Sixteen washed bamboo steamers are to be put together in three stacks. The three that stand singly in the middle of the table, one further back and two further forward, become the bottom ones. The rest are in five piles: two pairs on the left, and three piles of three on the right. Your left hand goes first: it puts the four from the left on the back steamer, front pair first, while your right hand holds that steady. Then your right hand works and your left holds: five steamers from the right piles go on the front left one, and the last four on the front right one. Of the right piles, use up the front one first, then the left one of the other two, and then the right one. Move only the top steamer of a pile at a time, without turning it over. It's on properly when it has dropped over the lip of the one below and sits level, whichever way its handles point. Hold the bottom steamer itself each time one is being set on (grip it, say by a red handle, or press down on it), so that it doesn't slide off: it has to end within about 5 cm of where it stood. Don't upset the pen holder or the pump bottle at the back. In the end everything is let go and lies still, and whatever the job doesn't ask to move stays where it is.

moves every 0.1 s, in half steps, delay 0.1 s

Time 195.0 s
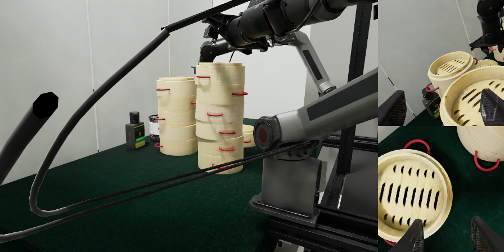C512 R513537537486591539593499536041 L520481425461510591588533534062

L550482570494530485500
L554486572492530489500
L555488574492530493500
L559490578492532496500
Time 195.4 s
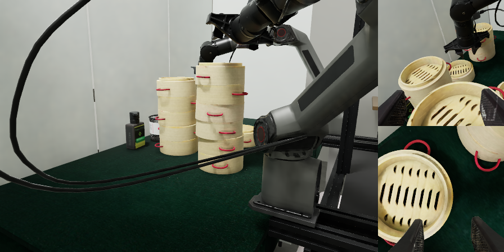C512 R513537537486591539594499535041 L528481437474520594594529520062

L543488558496524498500
L543492558497524500500
L547496562497524502500
L552498573495528504500
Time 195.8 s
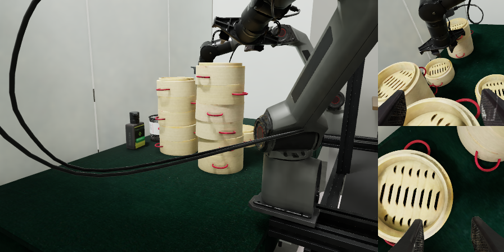C512 R513537537486591539594499535041 L535483447485529595595529506062

L540492557500522503500
L538498557502520503500
L540502560502518503500
L546508571502518506500
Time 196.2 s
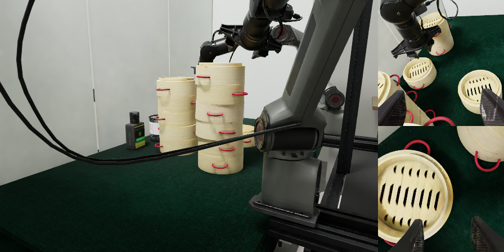C512 R513537537486591539594499535041 L542488456496537593595531492062

L531500554504512505500
L528504554505510504500
L530512557504508502500
L536522565504508502500
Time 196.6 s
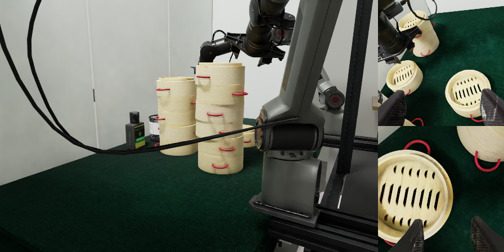C512 R513537537486591539594499535041 L547493463502541591593533484062

L526512551506504501500
L523516548506500498500
L524524549504496495500
L529536556502494493500
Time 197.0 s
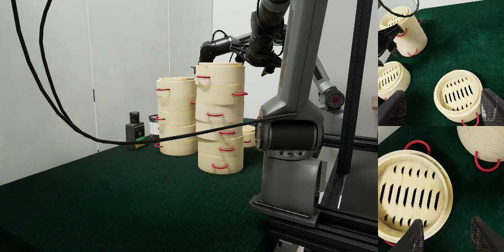C512 R513537537486591539594499535041 L552501471505545589592532479062

L520522543504494495500
L513528538504488495500
L508536537500482490500
L507550540497478490500
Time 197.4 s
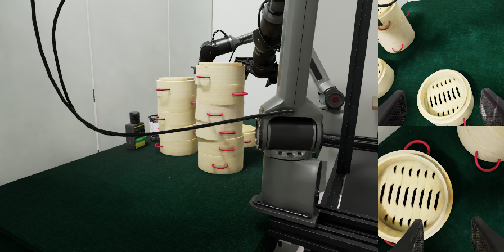C512 R513537537486591539594499535041 L558511477506549587594526479062

L501562532495472486500
L495566524494466485500
L490554520495468486500
L486556511495466486500
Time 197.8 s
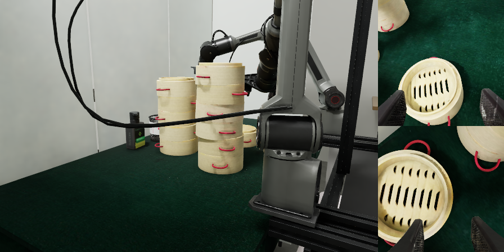C512 R513537537486591539594499535041 L560524480500556583598516490062

L482560506494462485500
L481542504496468488500
L479544498496466488500
L478540494496466491500
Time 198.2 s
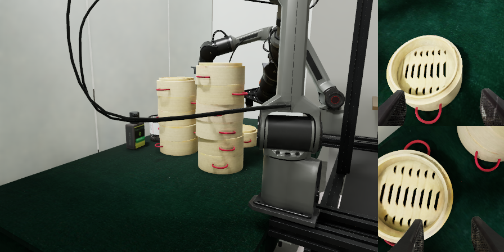C512 R513537537486591539594499535041 L560534480492562578600508503062

L478540494497468492500
L478528494499474496500
L478522494500476497500
L480518493502478499500
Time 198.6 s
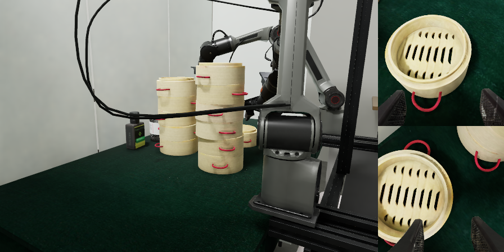C512 R513537537486591539594499535041 L559540479487565575599504514062

L480518490500480500500
L478516491500482500500
L480512493500482500500
L480512493500484500500
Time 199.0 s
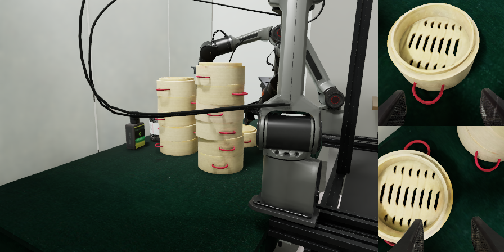C512 R513537537486591539594499535041 L558544477483567572598502522062

L481512492501484502500
L482508493501484502500
L482504496502488503500
L483498498502490503500
